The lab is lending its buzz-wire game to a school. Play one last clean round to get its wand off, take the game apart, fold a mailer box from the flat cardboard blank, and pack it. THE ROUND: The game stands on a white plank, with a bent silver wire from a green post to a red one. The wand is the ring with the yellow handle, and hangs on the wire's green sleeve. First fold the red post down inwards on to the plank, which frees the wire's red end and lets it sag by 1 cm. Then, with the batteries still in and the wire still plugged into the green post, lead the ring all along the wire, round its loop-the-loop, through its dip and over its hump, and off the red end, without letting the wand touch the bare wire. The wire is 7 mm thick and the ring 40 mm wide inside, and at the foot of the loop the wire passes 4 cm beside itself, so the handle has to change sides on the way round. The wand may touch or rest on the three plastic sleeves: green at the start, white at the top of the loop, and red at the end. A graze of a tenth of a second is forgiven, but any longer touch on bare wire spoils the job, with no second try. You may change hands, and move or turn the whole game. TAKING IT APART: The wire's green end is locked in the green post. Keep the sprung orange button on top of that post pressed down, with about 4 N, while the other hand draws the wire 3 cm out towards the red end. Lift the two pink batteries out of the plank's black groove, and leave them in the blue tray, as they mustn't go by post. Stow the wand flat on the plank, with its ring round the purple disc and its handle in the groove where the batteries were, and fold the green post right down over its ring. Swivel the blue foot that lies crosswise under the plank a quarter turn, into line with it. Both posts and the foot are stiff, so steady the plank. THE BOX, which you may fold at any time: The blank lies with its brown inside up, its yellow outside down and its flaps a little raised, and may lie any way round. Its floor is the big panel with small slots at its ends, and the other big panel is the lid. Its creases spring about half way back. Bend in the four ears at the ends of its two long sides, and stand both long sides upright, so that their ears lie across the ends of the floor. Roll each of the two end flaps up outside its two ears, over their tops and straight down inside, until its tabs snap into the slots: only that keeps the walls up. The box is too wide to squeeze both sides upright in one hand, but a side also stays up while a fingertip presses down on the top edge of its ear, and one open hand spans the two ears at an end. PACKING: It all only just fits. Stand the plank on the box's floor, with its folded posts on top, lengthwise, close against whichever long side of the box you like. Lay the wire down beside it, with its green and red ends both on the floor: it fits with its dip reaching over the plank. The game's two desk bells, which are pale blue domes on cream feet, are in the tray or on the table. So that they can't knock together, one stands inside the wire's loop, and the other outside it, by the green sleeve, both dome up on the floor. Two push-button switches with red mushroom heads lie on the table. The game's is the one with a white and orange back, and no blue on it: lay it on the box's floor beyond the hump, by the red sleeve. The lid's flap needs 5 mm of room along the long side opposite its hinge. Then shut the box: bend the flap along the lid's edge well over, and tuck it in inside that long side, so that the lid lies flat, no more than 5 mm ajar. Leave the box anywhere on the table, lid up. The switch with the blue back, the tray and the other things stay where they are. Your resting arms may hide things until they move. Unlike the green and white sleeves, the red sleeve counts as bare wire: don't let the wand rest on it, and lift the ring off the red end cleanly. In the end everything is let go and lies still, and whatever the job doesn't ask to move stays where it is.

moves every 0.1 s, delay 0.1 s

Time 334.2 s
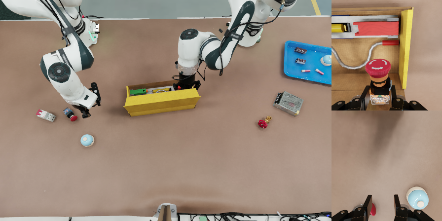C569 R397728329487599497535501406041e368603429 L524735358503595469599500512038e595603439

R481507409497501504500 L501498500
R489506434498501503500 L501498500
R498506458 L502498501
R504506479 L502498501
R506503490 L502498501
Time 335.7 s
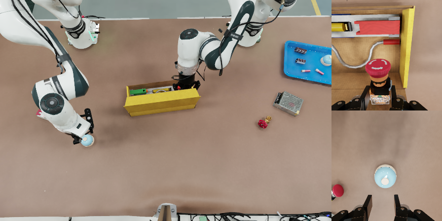C569 R392730307483598495533500406041e367615413 L524735357503595469599501512038e595603439

L502501502
L502501502
L502501502
L502500501
hold
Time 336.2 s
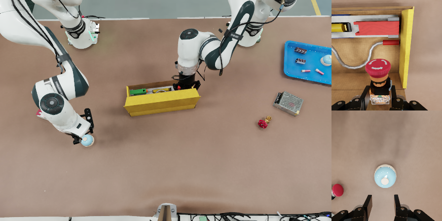C569 R392730307483598495534500406041e367615413 L524735358503595469599501512038e595603439

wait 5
R499514499 L499506499
R497529496499500500500 L498512498
R496538495 L498516498
R496545494 L497521497
R497547494 L496526496
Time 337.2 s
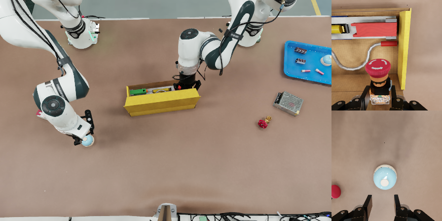C569 R390737306484598495534501406041e367617411 L525736359504595469599499512038e595603438

R500533495 L494523495
R502526495497502500500 L493524495
R503521495497502500500 L493525494
R503518495497502500500 L492525493
R503518497498502501500 L492526493499501502490
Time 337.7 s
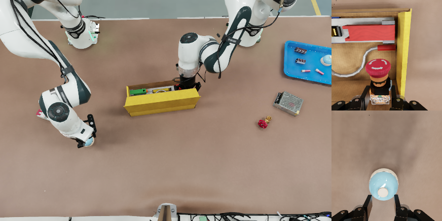C569 R390747305484599494535500406041e366622407 L526742359505595470599499512038e593605436

R502516500 L491525493
R502513502500502500500 L491523492
R503509502 L491519493
R502506501 L490516492
R502506501 L489515492
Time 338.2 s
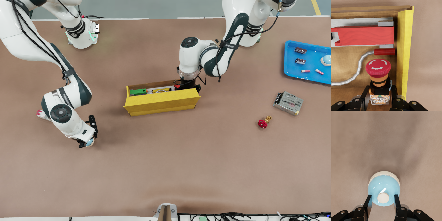C569 R389750306484599495535501406041e367623406 L527748359504595470599499511038e591608434

R502506501 L489514492
R502506501 L489515492
R502506501 L491514493
R502505501 L492513494500500501490
R501505501 L492511494
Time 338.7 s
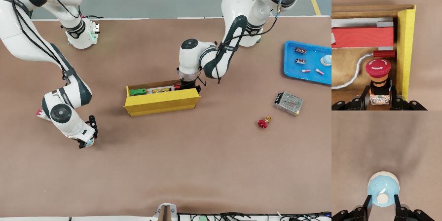C569 R390750306484599494534500406041e367623406 L527750359504595470599499511038e590609433

R501505501 L492510494
R501505501 L492509494
R501505501 L492509494
R501505501 L492508494
R501505501 L493506495
R501505501 L495504497
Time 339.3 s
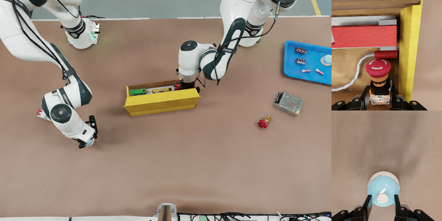C569 R390750306484599494534500406041e367623406 L526752357504595470599499511038e588610432

R501505501 L497501499
R501505501 L499498501
R501505501 L500498503
R501505501 L501498503
R501505501 L502498502
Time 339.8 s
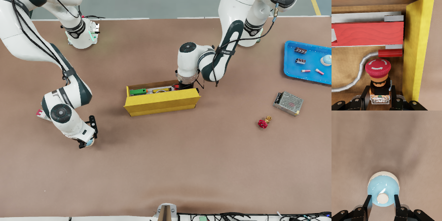C569 R390750306484599494534500406041e367623406 L525753357504595470599500511038e587611431

R501505501 L502498502
R501505501 L502498502
R501505501 L502498502
R501505501 L502498502
R501505501 L502498502
R501505501 L502498502
R501505501 L502498502
R501505501 L502498502
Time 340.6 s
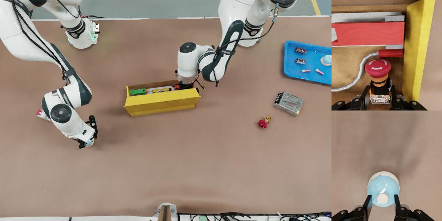C569 R390750306484599494534500406041e367623406 L525753357504595470599500512038e587611431

R501505501 L502499502
R501505501 L502499502
R502505501 L501499502
R501505501
R501505501
R501505501
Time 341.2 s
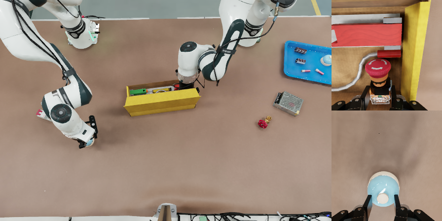C569 R390750306484599494534500406041e367623406 L525752357504595470599500512038e588611432

R501505501
R501505501
R501502502500500501460 L499501500500500499514
R500499503501500501460 L499501500500500499508
R500499503501500500460 L500501500500500499508
R500500500500500500500 L500500500500500500505
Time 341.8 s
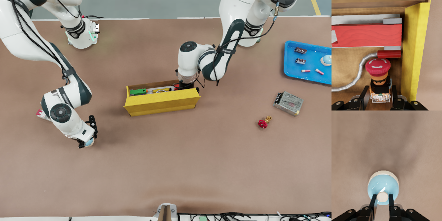C569 R390749305484599494534500406021e367623406 L525752358504595470599500512044e588611432

R500500500500500500504
hold
hold
hold
hold
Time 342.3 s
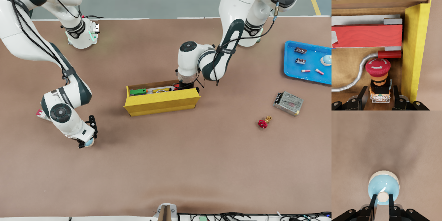C569 R390749305484599494534500406023e367623406 L525752358504595470599500512046e588611432

hold
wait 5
R500500500500500500478
R500500500500500500478
R500500500500500500478
R500497501500500500482
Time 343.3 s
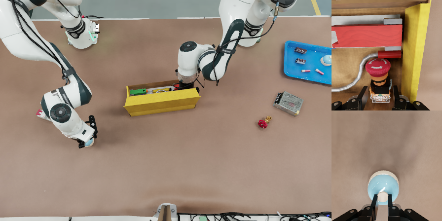C569 R390749305484599494534500406019e367623406 L525752358504595470599500512046e588611432

R500497501500500500482
R500497501500500500482
R500497501
R500497501
R500497501
R500497501
R500497501
R500497501
R500497501
R500497501
R500497501
R500498501
R500499502
R500500502
R500500502
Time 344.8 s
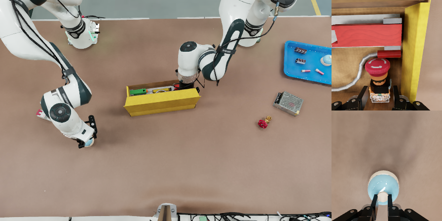C569 R390749305484599494534500406019e367622407 L525752357504595470599500512046e588610432

R500500502
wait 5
R500491502 L501484503
R499482504502500499490 L504467505
R499466505 L507452509501500499500
R500452506 L510442513
R504448507500496499490 L522439519500502500500
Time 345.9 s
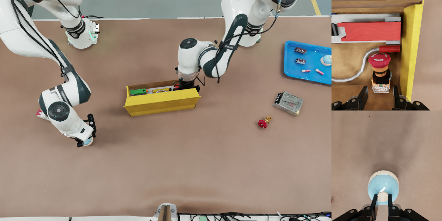C569 R389742306483598495533501405019e367619410 L525743358504595470599500513046e593606436

R508450510499493498490 L532441523499503501500
R514465525499480499490 L553460527
R519478540500470501490 L569477530
R526489554501463500490 L580491528
R530494561500461499490 L582497524
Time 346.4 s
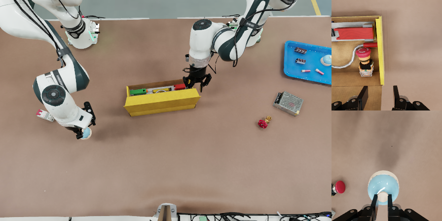C569 R395728312484598491550500413019e367610419 L539728364504595469599499512046e607596447

R530495563500460499490 L582498516500497503494
R529494562499460499490 L581497509500492505494
R529493560499460499490 L583495498500484506494
R529492557498460499490 L584494489500477507500
R535491551498460499490 L585496479502473506500
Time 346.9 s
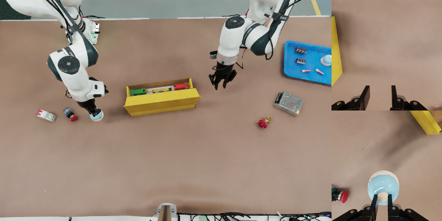C569 R410728337492599486588501452019e370599436 L575729367506596474596502527040e622591456

R541491545497460499490 L584499472503470506500
R549494534498466500490 L582500470503469507500
R556497525500473500490 L582500470503469507500
R566498513500478499490 L582499473503469507500
R575498504500480498490 L582498475503469506500
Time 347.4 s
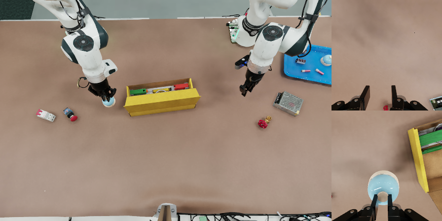C569 R426727353497599484599502490019e374596444 L608729359506598481577508563040e629591458

R580499495500481498490 L583498480503468505500
R584501488500481499490 L583498484503467505500
R573509484500486498490 L584499490503467503500
R561517483500491498490 L586500495504468502500
R540517483501495498490 L587500501504467501500
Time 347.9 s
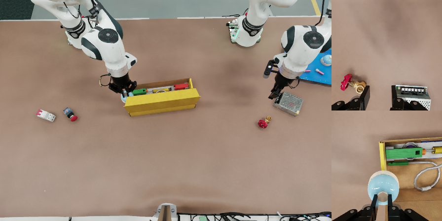C569 R451727356500598482599501510019e377599439 L639728357504599487544509589040e634591458

R524513483 L588500506504466500500
R514506483 L588500512504466500500
R509501484 L588500517504466500500
R508499486 L587499522504466500500
R508499487 L586499526504466499500
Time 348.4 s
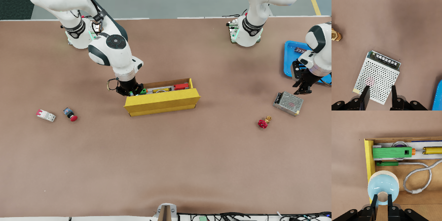C569 R455730354502599484599500512019e378603431 L671729365505600494504505600040e637592458

R508500489 L585498532505467498500
R507502493 L585498537506468497500
R505503496 L582498541506468496500
R502502499 L581498545505467495500
L578498550505467494500
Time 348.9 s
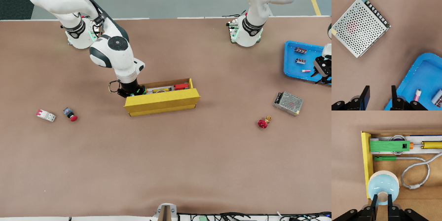C569 R457730351502599483599500513019e379604430 L697728380505600501468501595040e640592459

R499499501 L576497555506467493500
R498498501 L573497560506466493500
R498498501 L572496563506466493500
R498498501 L572496566507466493500
R498498501 L573495569508467493500
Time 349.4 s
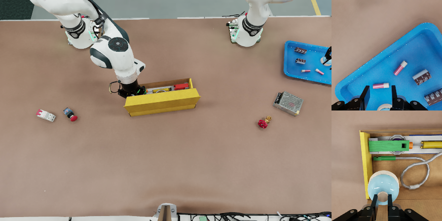C569 R457730351502599484599500513019e379604429 L721729405504600506429499570040e643592459

R498498501 L573494568508470493500
R498498501 L572493565507472492500
R498498501 L554494543505480494500
R498498501 L537496523505488495500
R498498501 L523497506504494496500
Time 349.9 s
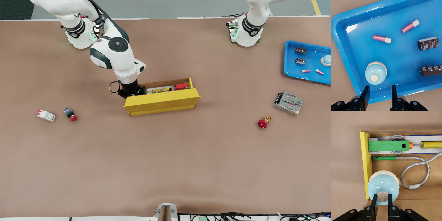C569 R457730351502599484599500513019e379604429 L739728426505599511411499546040e646593457

R498498501 L516497498504497496500e504504486
R498499501 L515496497503498497500e503503489
R498500502 L514495498503498497500
R498500502 L514496501503499497500
R499500502 L510497503503499498500
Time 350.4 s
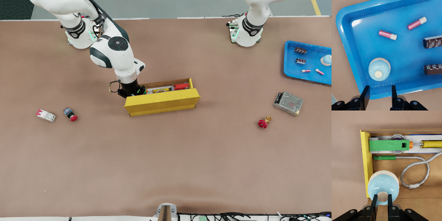C569 R457730351502599483599500513019e379604429 L742727426507599513410501543040e647594454

L505499503
L501500502
hold
L499499502
L499498501
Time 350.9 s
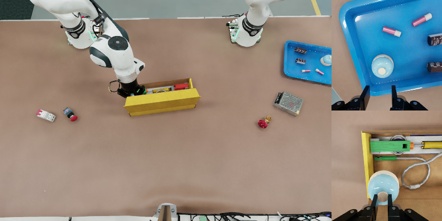C569 R457730351502599483599500513019e379604430 L744727426508598516410500543040e647595452

L499498500
L498499499
L498499499
L498499499
L498499499
L498499499
L498499499
L498499499
L498499499
L498499499
L498499499
hold
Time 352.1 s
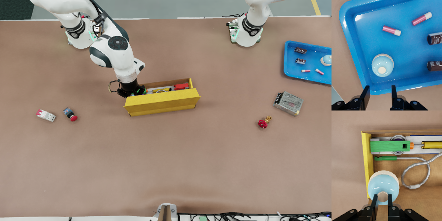C569 R457730351502599483599500513019e379604430 L744727426508598515410501543040e647595452

hold
L498501500
L499502501
L499502501
hold
hold
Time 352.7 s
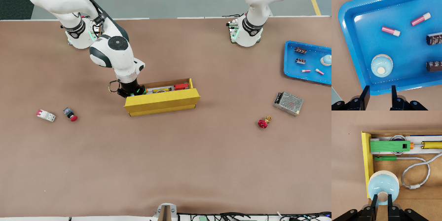C569 R457730351502599483599500513019e379604430 L744727426508599515410500543040e647595452

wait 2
R504508498500500499490 L503515501
R507515497 L506529502500501499500
R509519496499500498490 L508536502
R510525495 L510540503
R509530493 L512541503
R507531493 L512537502
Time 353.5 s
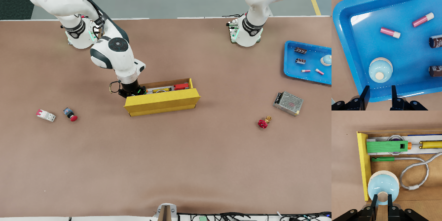C569 R458732352503599483599499511019e379605428 L743734426508599514410501543040e649596448

R506530493 L511534501
R506527493 L511528501
R506524492 L511523501
R506523492 L509518501
R507523492 L507515500
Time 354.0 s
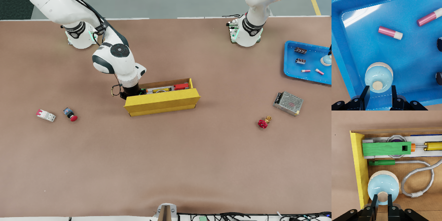C569 R458740352504599484599498511019e380608424 L743743426508599515410501543040e652600440

R507519492 L507512500
R507519492 L508510500
R506518492 L508509501
R506516492 L508509502
R505516492 L509508502
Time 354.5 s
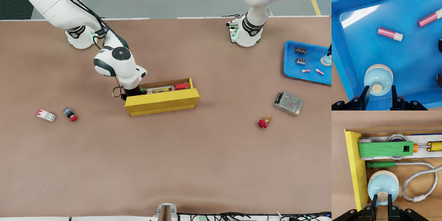C569 R458745352504599484599498511019e381610421 L743744426508599515410501543040e653601438

R505516493 L509508502
R503515494 L508508502
R501514495499498502490 L507506501
R501512495 L505503500
R502510495 L503501499
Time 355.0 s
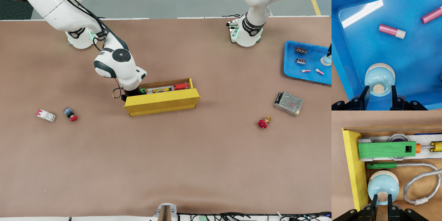C569 R458747352504599484599498511019e381611420 L745746427509598516410501544040e654602436

R502509495498498502490 L501499499
R502509494498498502490 L499498499
R503508495 L498498500
R503506496 L498498500
R502504498 L497498500
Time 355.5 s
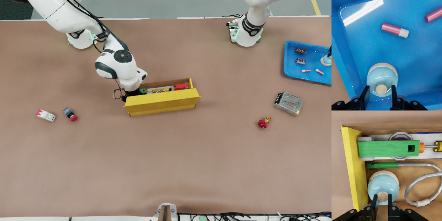C569 R458749351502599483599500513019e382612419 L745747427509598516410501544040e654603434

R501502499 L497498499
L497498499
L497498499
L497498499
L497498499
L497498499
L497499500
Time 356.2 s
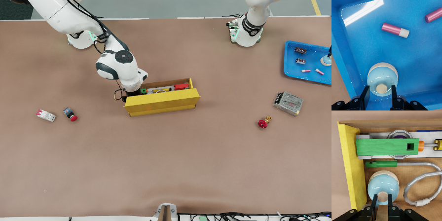C569 R458749350502598482599500513019e382613419 L746746426509598516410501544040e654603435

L497499500
L497500501
L497501501
L498501501
hold
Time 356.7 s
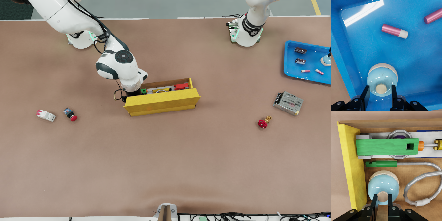C569 R458749350502598482599500512019e382613419 L745746426509598515410501544040e654603435

hold
hold
hold
R500500501501500500516 L502502500
R500499501501500500516 L504504500
R500499501501500500516 L504505500
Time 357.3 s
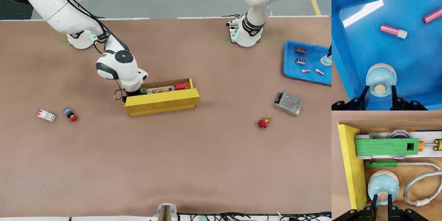C569 R458749350502598482599500512027e382613419 L745746426508598515410501544040e654603435

R500499501501500500507 L502504500
R500497500 L501503500500499500500
R500497501 L501503500
R500497501 L501503500
R500497501 L501503500
R500497501 L501503500
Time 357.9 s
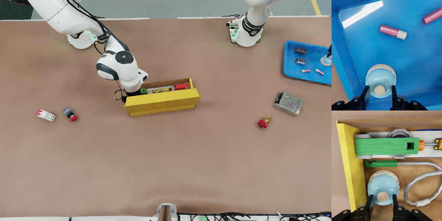C569 R458749350502598483599500512035e383613418 L744747426508599515410501544040e654603435

R500497502 L501503501
R500497502 L502503501
R500498502 L502502501
R499498502 L502502501
R499498501 L502502501
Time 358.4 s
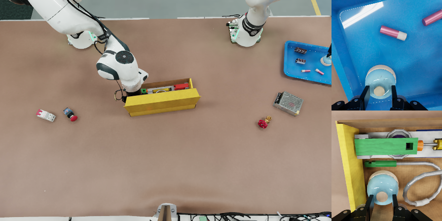C569 R459749350502599483599500512035e383613418 L744747426508599514410501543040e654603435

R498498500 L502502501
R498498500 L502502501
R498498500 L502501500
L503500500
L503499499
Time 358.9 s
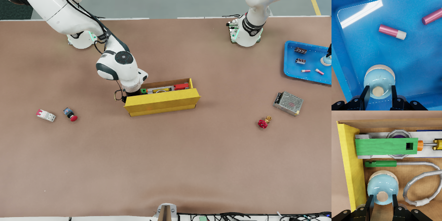C569 R459749350502599484599500512035e382613418 L744747427507599515410500543040e654603435

L503499499
L503499499
L503499499
L502500499
hold
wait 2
